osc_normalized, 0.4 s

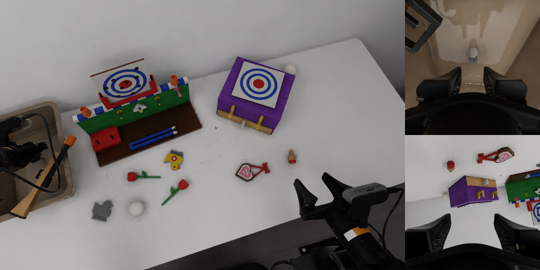R 182 -294 164, 91 1 -42, 6 99 16, 71. L 497 392 67, 41 7 -91, -19 98 0, 32. Camera 130 -7 767, 37 -11 -92, -30 -96 0

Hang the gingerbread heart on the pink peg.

[0.014, 0.007, -0.016, 0.190, 0.154, -0.090, -0.39, -0.221, -0.069, 0.226, 0.024, 0.022, -0.028, 0.35]
